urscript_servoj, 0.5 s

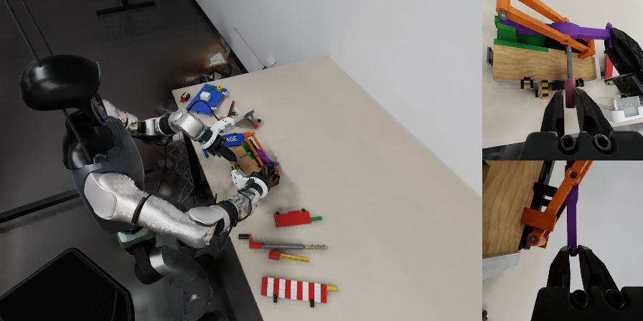R joints -63 -49 93 20 -15 4 -28, 427 -84 107, 80 59 -14, -3 27 96, 10. L joints -39 18 -23 -10 -112 38 79, 332 -5 105, 57 -37 -73, 3 -89 46, 11. Camera 117 -545 792, 26 58 -77, 92 -40 0
servoj([-1.0971, -0.8613, 1.6160, 0.3527, -0.2684, 0.0741, -0.4861]) # right
rq_move(225) # right
servoj([-0.6796, 0.3199, -0.4063, -0.1805, -1.9584, 0.6611, 1.3740]) # left
rq_move(220) # left

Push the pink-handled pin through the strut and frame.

rq_move(255) # right
servoj([-0.7177, 0.2864, -0.3905, -0.0487, -1.9500, 0.7090, 1.3320]) # left
rq_move(255) # left
